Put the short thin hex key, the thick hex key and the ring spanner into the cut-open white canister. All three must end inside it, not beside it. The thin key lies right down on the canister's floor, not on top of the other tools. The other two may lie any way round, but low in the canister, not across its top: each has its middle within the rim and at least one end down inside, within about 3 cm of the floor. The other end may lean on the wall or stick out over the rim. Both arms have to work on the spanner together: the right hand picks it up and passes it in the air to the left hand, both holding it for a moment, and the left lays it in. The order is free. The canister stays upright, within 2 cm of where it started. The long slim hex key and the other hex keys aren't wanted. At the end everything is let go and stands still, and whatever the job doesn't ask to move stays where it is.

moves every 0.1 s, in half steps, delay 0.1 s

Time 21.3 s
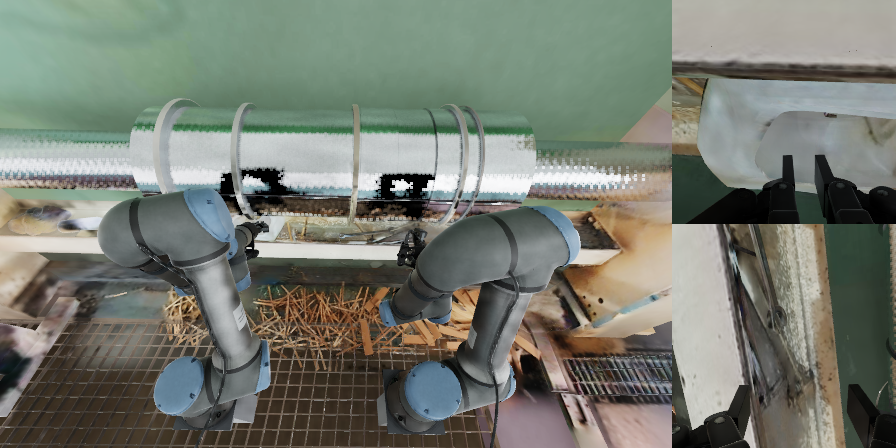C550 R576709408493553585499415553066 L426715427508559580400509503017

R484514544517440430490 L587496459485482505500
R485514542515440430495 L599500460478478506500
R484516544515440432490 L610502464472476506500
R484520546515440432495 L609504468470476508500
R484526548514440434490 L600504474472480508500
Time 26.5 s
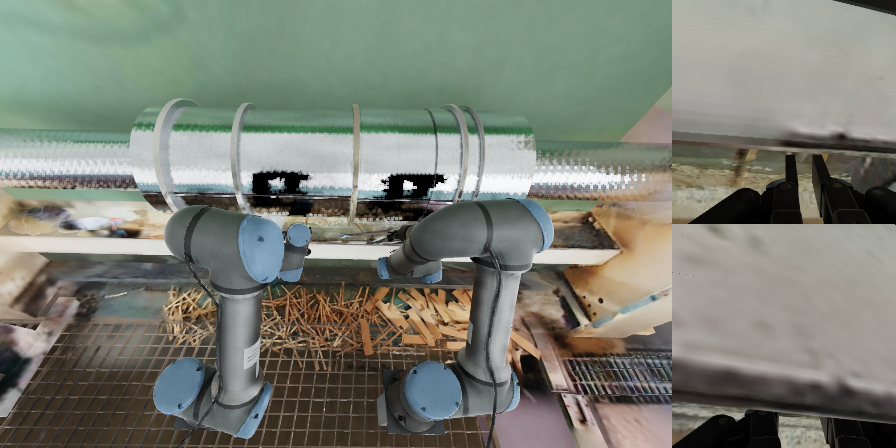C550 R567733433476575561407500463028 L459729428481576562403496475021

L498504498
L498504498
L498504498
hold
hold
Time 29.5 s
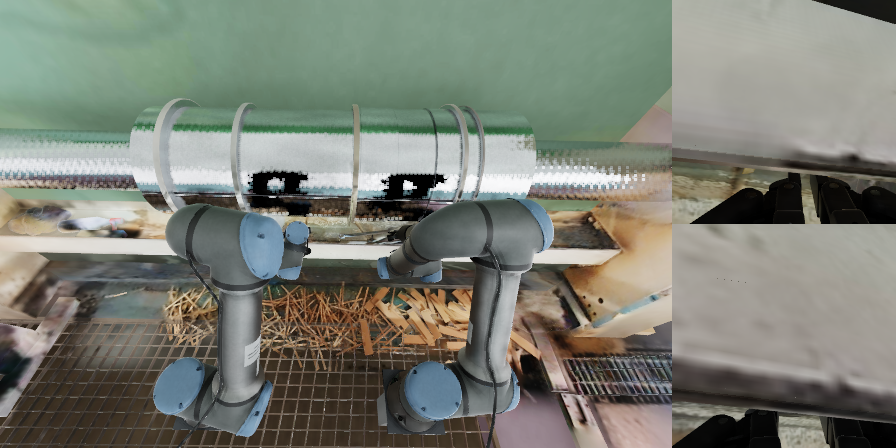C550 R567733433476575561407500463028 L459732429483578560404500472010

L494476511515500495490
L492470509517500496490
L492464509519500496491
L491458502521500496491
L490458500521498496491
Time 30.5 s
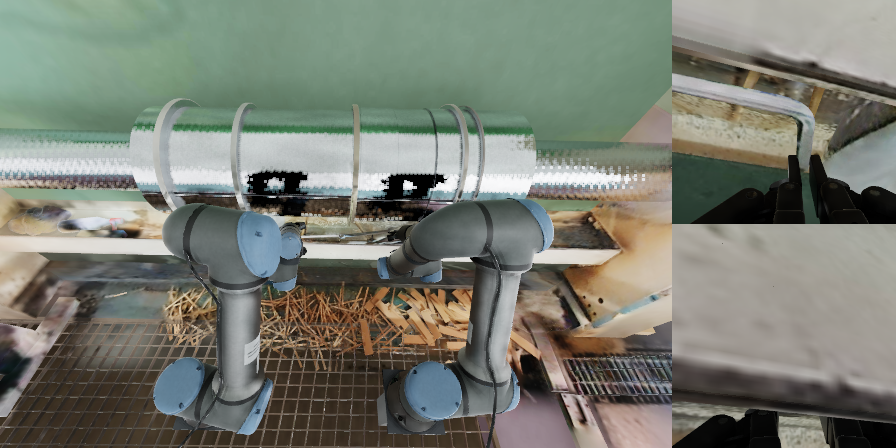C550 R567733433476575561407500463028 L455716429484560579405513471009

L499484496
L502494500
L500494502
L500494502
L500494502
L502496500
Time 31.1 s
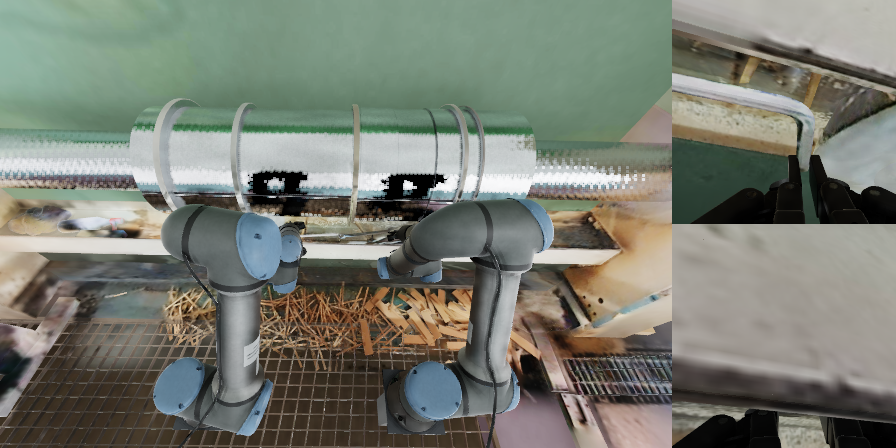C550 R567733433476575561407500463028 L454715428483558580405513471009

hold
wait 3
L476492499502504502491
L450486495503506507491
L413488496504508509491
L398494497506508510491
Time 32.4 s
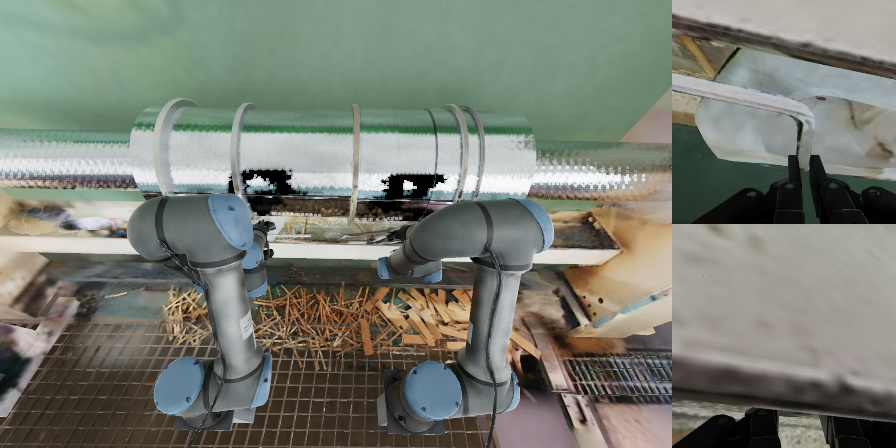C550 R567733433476575561407500463028 L424712428488551585403512479009

R499490496506500501490 L383500503492504498491
R499486496506500501490 L383492501498500502491
R499484494505500503490 L384484497502496500491
R498480491505500503490 L385480494511488498491
R498478491505500503490 L385478492515484495491
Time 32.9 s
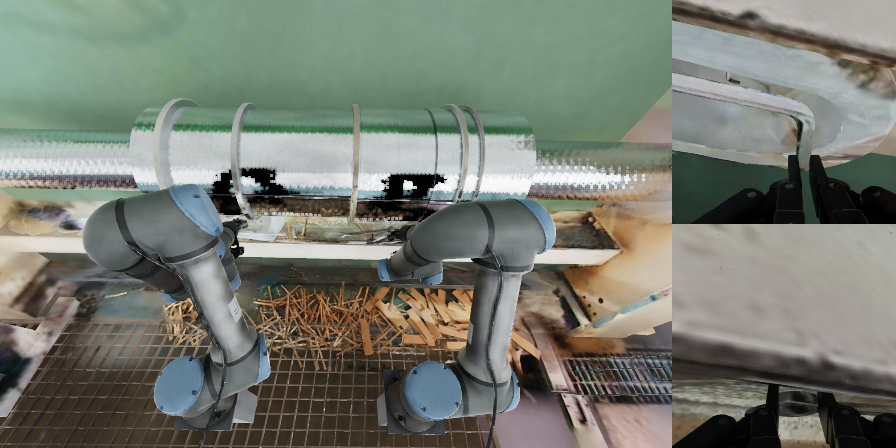C550 R566730432475572564407500463028 L398710428489552584403513479009

R498474489508502502490 L398486490522478492491
R498470489507500504490 L410492491524476491491
R497470485507500504490 L436498492521472496491
R497468485507500504490 L452498494518470502491
R499470485506500501490 L482498498510474512491
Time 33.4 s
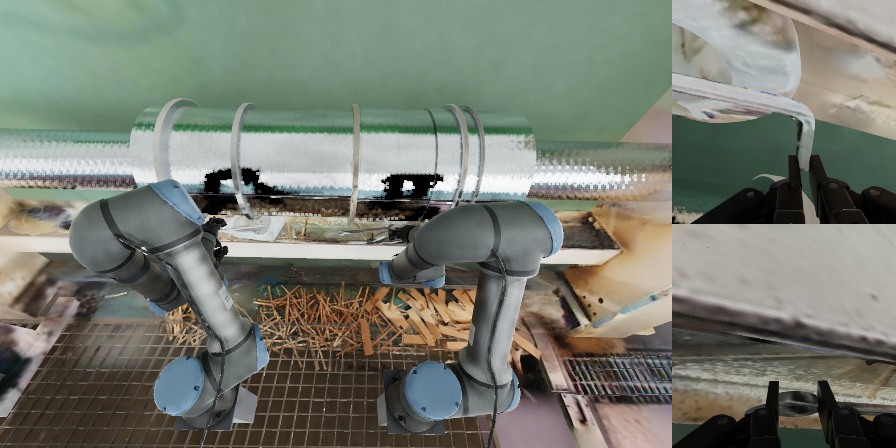C550 R566723429473568568407500463028 L376707427472537589410521463009

R499470487506500501490 L497498503504480517491
R500482492 L526496514497492524491
R499494496 L539498519493498525491
R500500500 L554504526489510524491
L555512528486518519491
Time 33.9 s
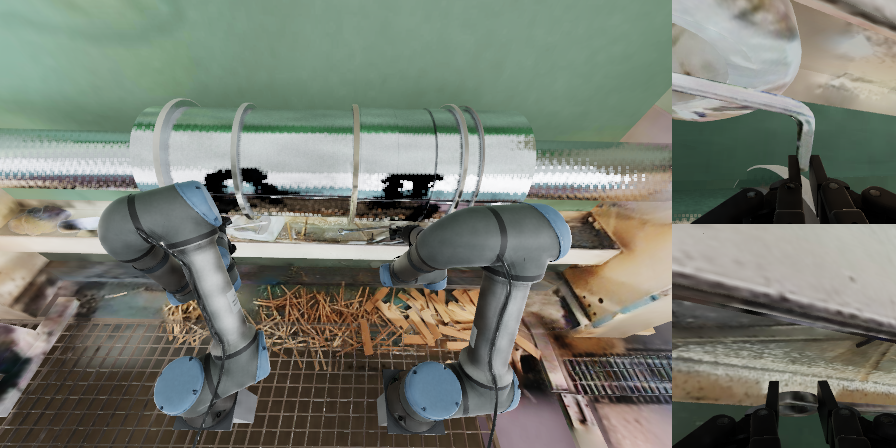C550 R565719427472566570407500463028 L381705429460532586410505456009

L548520525484522515491
L539520519485520513491
L524514511490514510491
L516510510492512507491
L511508506495508503491
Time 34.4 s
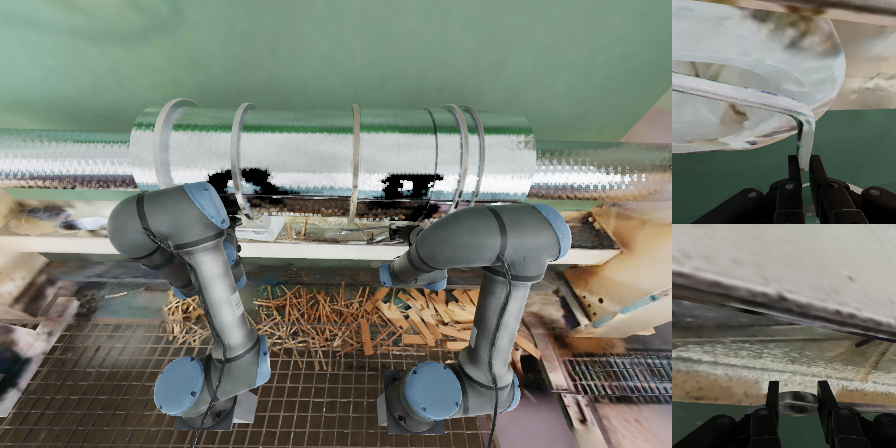C550 R565719427472566570407500463028 L389709434469537588405493469009

L507508504495506503491
L504504501498502502514
L504502501498502502512
L502502500500500500512
hold
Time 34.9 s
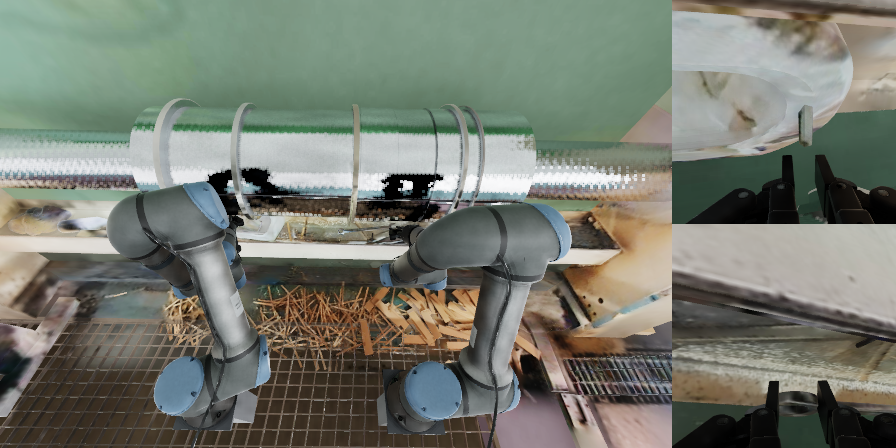C550 R565719427472566570407500463028 L390709434470538588405491472022

hold
hold
hold
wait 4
R479500483496502501490 L511498486502502492500
R456500468493504503490 L522496474503502484500
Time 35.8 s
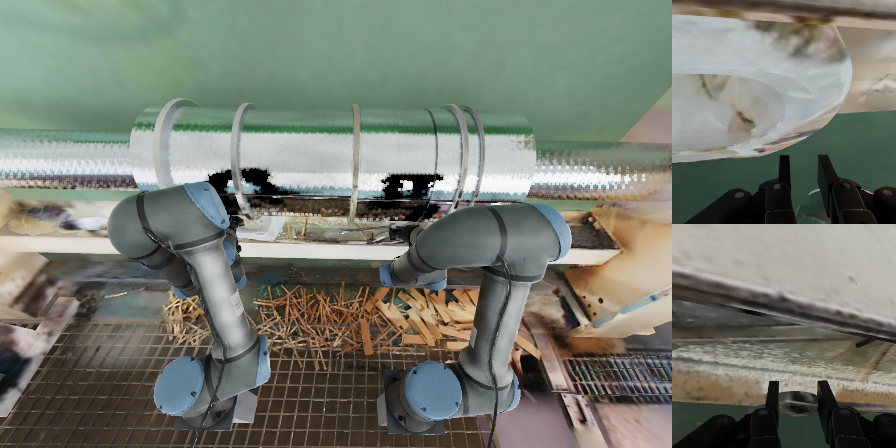C550 R565720427473566570407500463028 L390710434471538588404492472021

R421492450483506502490 L544494456504502470500
R407486447477506503490 L557490453506502462500
R389476437467508503490 L584492444503504449500
R381476433465508503490 L598494443502504443500
R378472431463508502490 L612496444499502436505
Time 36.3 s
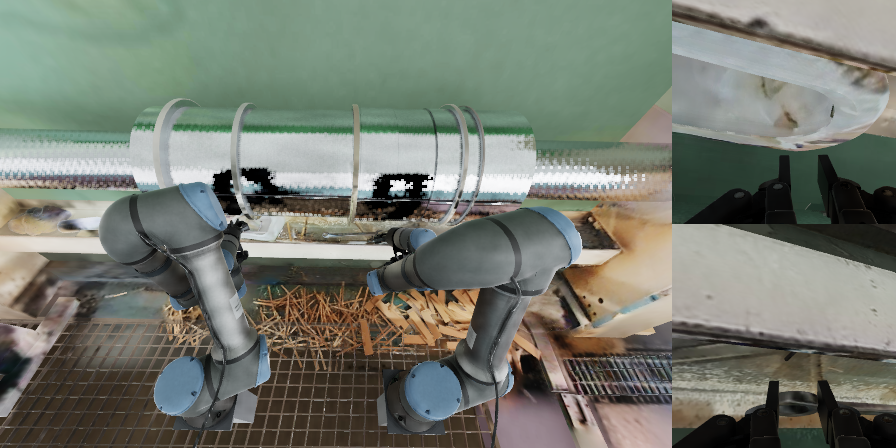C550 R547718416475577559405493469028 L402709424483542589405518474021

R381476433465506501490 L615498449499500436505
R399476446469506501490 L619496452497500436507
R412480454473506500490 L619496452495500436500
R435482468479506502490 L620492454494500435505
R446486474485504501490 L620492456494500435500
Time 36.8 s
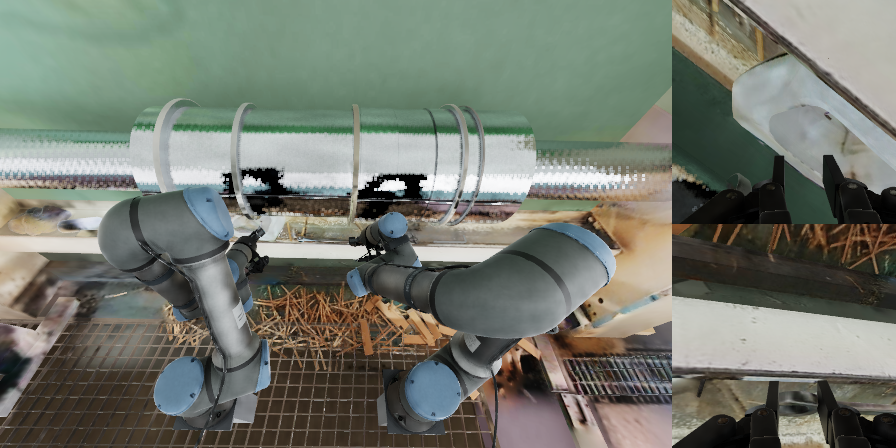C550 R524713402477589539404485477028 L428709413506547588426561473028

R472490488493502503490 L622492457494500435505
R487494495 L620494456494500435500
R498496502 L618496458493500437505
R498496502 L613494459493500439500
R498496502 L600494464495500448500
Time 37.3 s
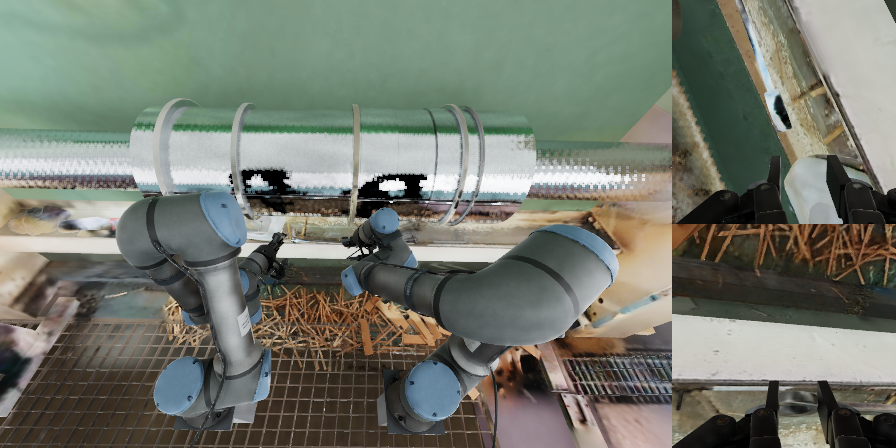C550 R520712400477591534404483479028 L455707403529542586464588469034

L587496468496500454500
L562498477497500467500
L549498482496500472500
L524498491499500487500
L513498497499500494500
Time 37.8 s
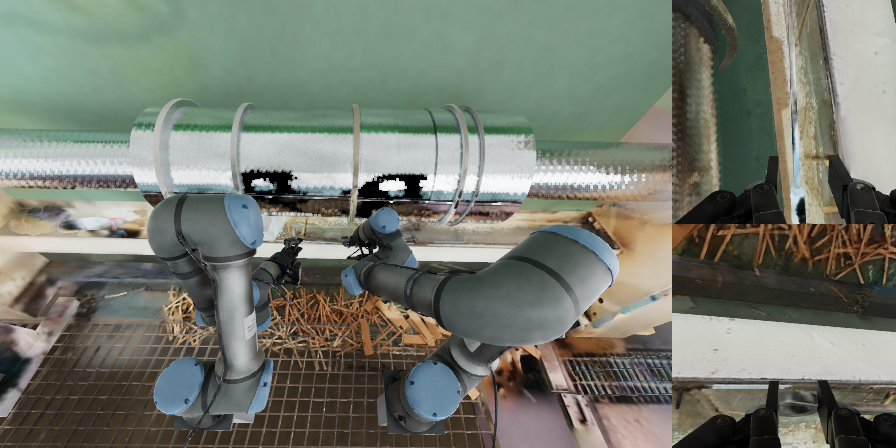C550 R519712400476591535404483479027 L471706397540534585491594466036

hold
hold
hold
hold
L508506518
L515514536
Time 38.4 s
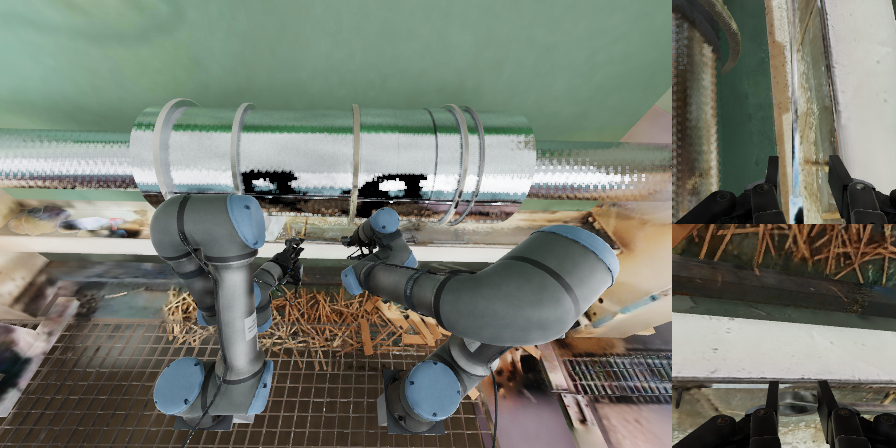C550 R519712400476591535404483479027 L472706397541534585493594466036

L519518543
L515516534
L511512523
L508510518500500502500
L504506509500500502464
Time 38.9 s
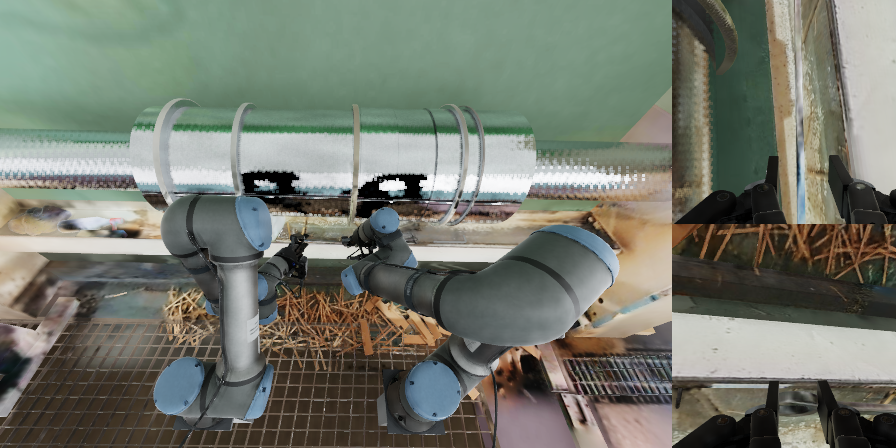C550 R519712400476591535404483479027 L476709405541534585493594466036

L501504504500500502464
L500502500500500500465
L500502500500500500481
L500502500500500500494
L500502500498500500494
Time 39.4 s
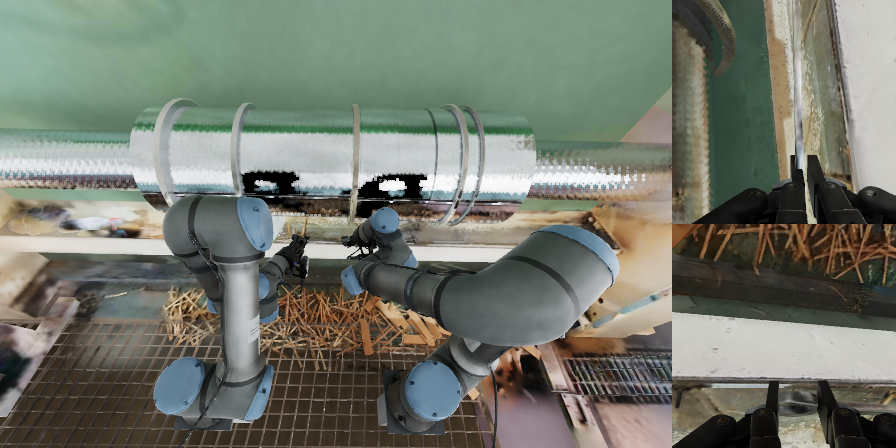C550 R519712400476591535404483479027 L476709406541534585492594466006

L500502500498500500494
hold
hold
hold
R500500500500500500516
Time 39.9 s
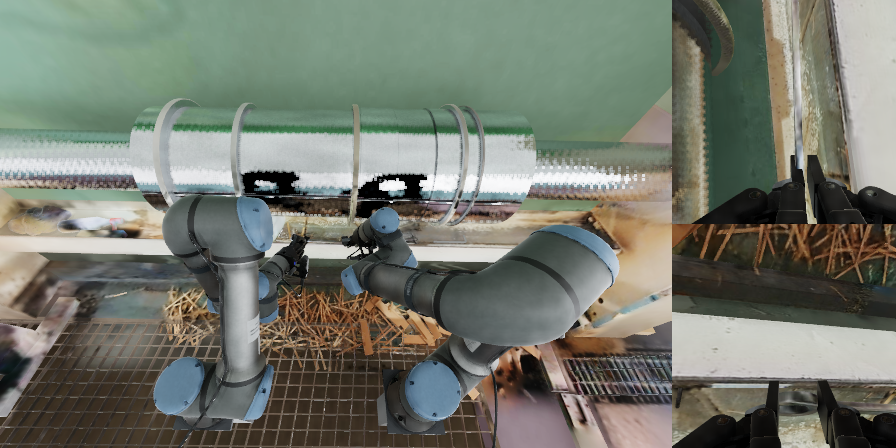C550 R519712400476591535404483479027 L476710406541535585492594466006

R500500498500500500516
R505488495500500500516
R510474490500500500509
R527454481 L473496500500494500494
R536442477 L447496499500490500494
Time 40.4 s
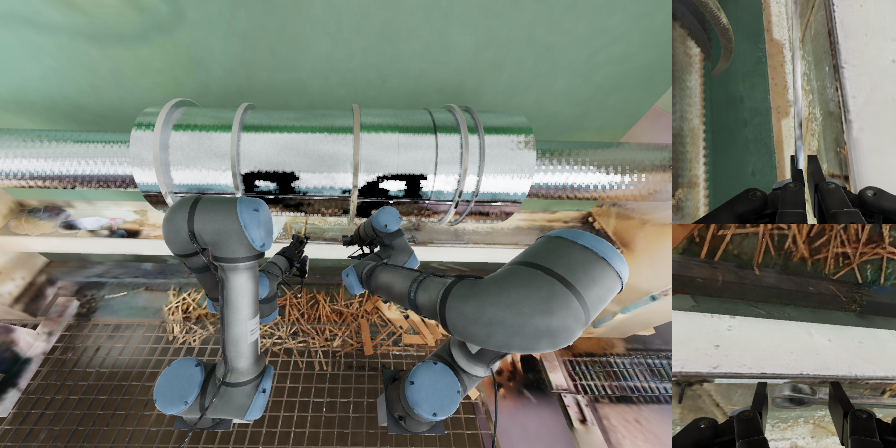C550 R520709399476591535404483479043 L476710406540535585492594465006

R546436477 L410494499498482500494
R547440480 L394494500498480500494
R542450485 L375492500498474500494
R534462487 L369492500498474500494
R518482494 L365492500498474500494
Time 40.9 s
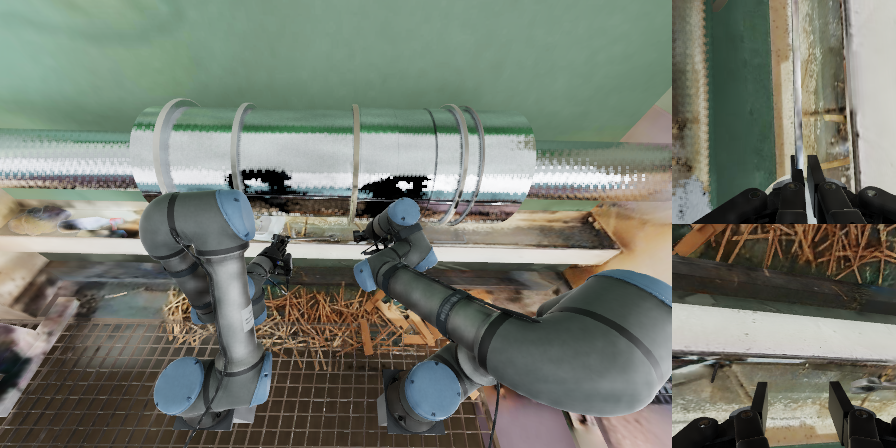C550 R530695394476591535404483479043 L451709406526536590499593463006

R509492498 L365492500498474500494
L365494498498474502494
L365492498496472501494
L365494500496472501494
L367492500496472499494
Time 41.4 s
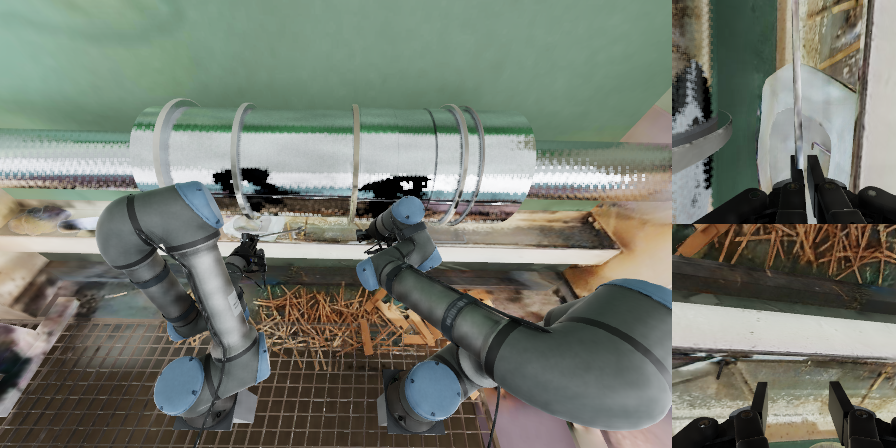C550 R531694394476591535404483479043 L421707405506538592507592461006

L367496500496472501494
L369496502496472501494
L384502508493474503494
L397506513493476505494
L428512519490480506494
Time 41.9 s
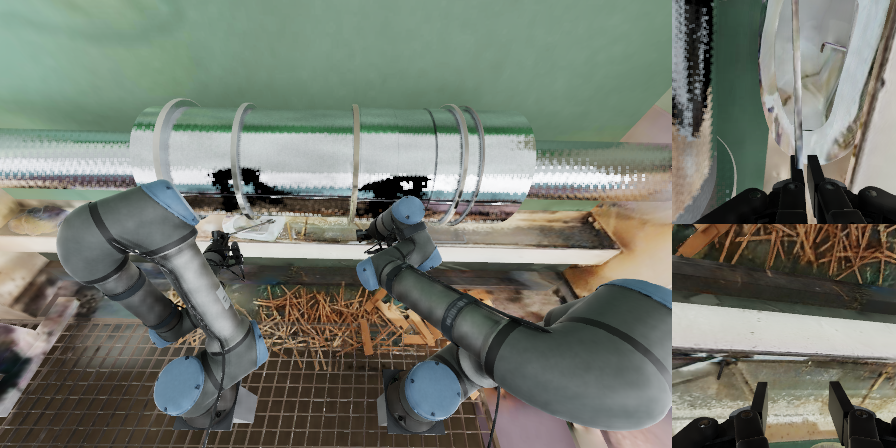C550 R531694394476591535404483479043 L396707406489542590514591460006

L448516524488484508494
L482522537484490507494
L497528544482494506494
L521536554480504500494
L531538554479510491494
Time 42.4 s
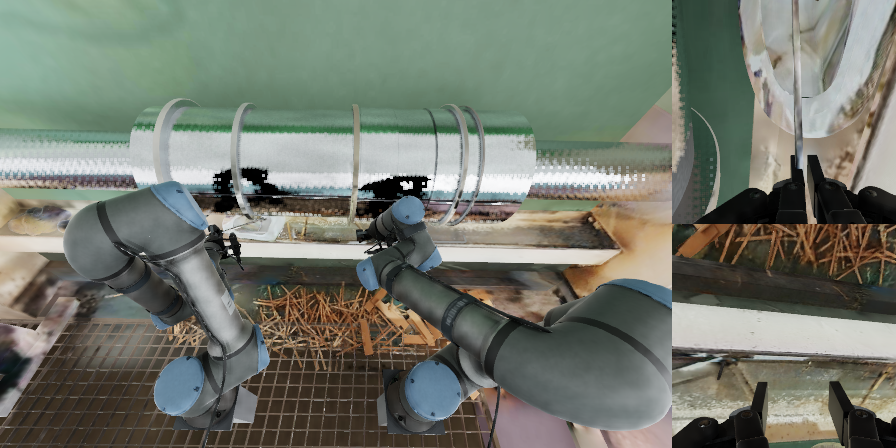C550 R531694394476591535404483479043 L388712413478551583514586451006

L533536544480514489494
L528532531482512490494
L517524516485510495494
L512518513489508496494
L507510508492506498494
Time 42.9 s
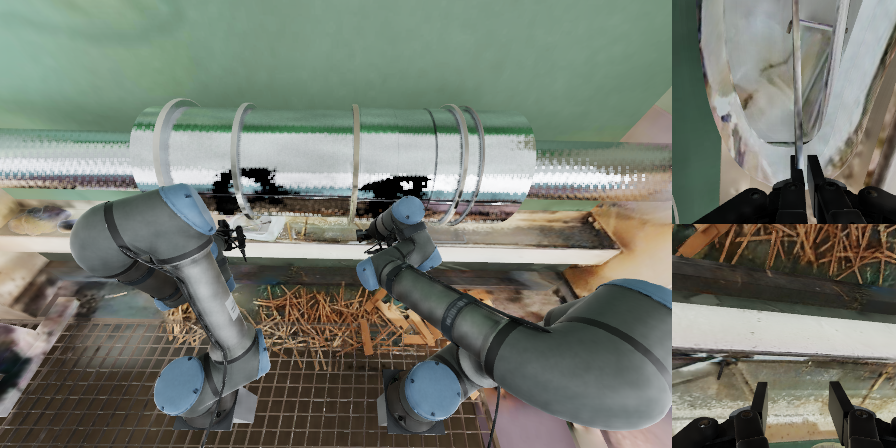C550 R531694394476591535404483479043 L394720421489564576514576437006

L505508505494504499494
L503502503498502500518
L502500502500500500518
L500500502500500500518
L500502500500500500508
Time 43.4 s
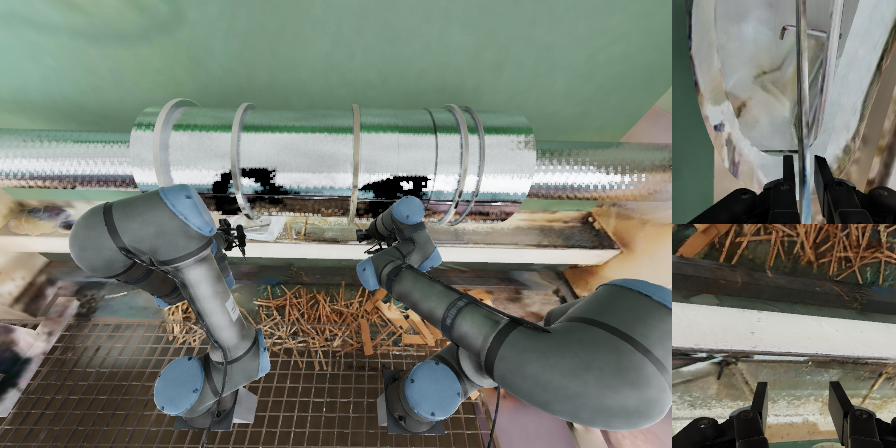C550 R531694394476591535404483479043 L394721422491566574514575435024

hold
hold
hold
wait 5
L500492490
L502484480504500501500
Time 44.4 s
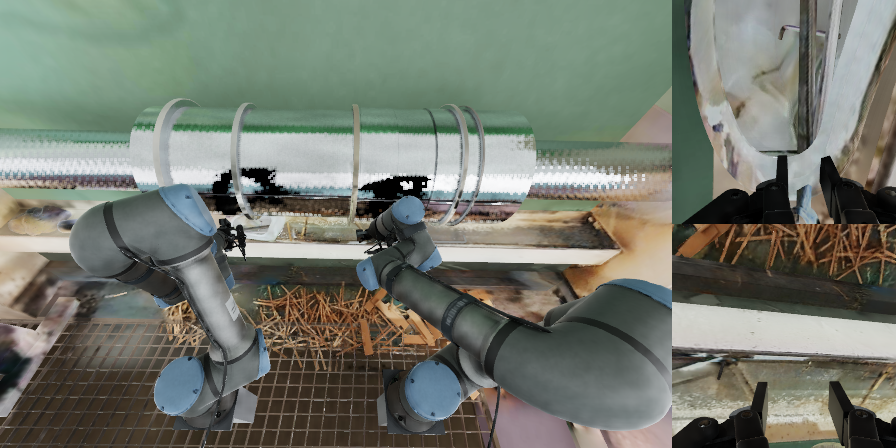C550 R531694394476591535404483479043 L394721422491566574514575435024

L504468462506500501500
L506458452508502502500
L507448440502500500500
L508446436498500500500
L506452444494500501500
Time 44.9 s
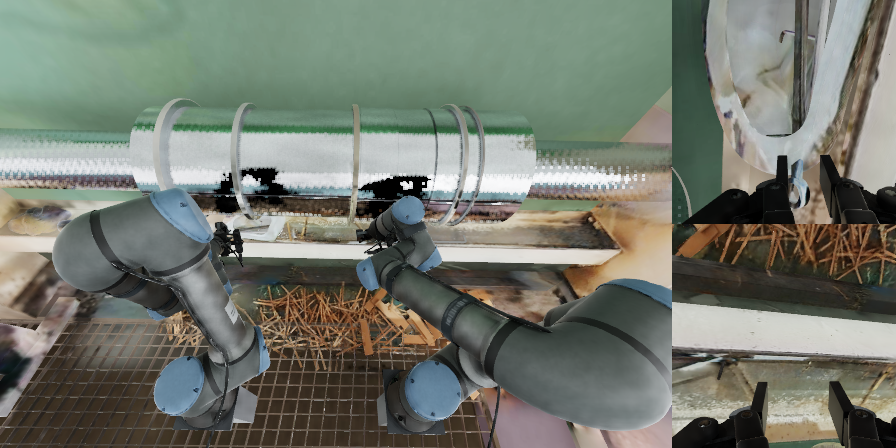C550 R531694394476591535404483479043 L396712410491565576514576437024

L504462454
L501480476
L500490490
L500498500
hold
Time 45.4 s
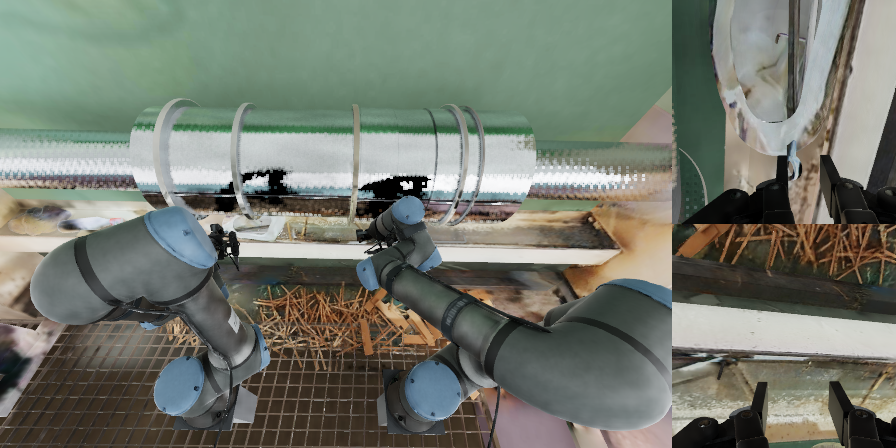C550 R531694394476591535404483479043 L396708404491566574513575435024

hold
hold
hold
hold
hold
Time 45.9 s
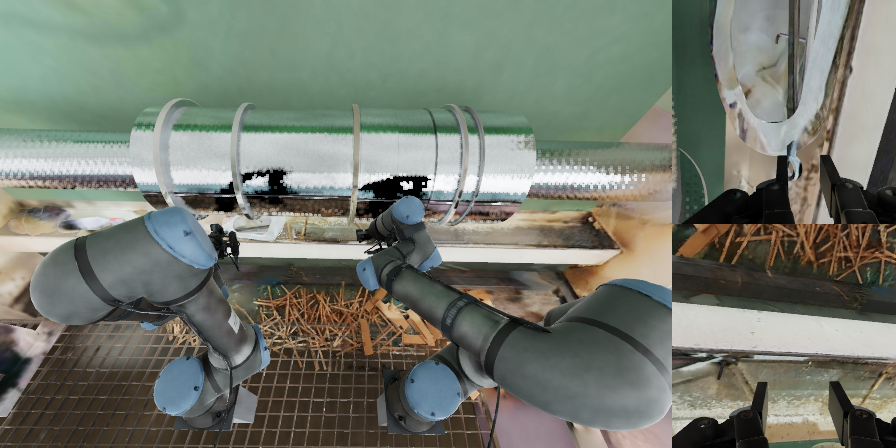C550 R531694394476591535404483479043 L396708404491566575513575435024

hold
hold
hold
hold
hold
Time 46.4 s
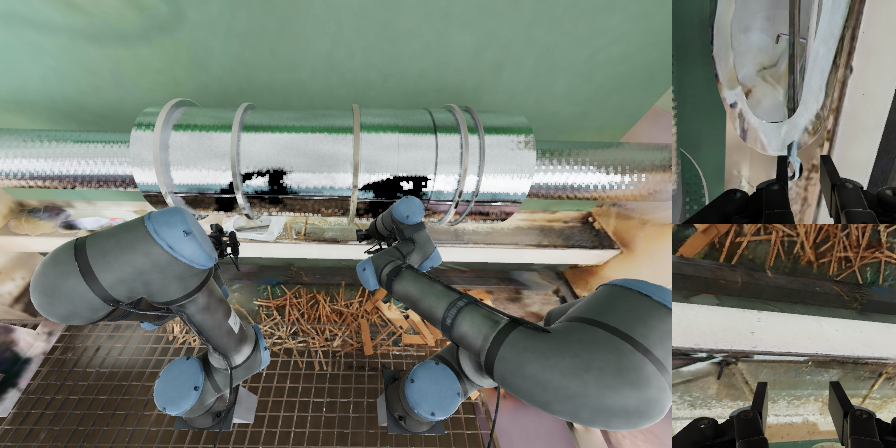C550 R531694394476591535404483479043 L396708404491566575513575435024

done
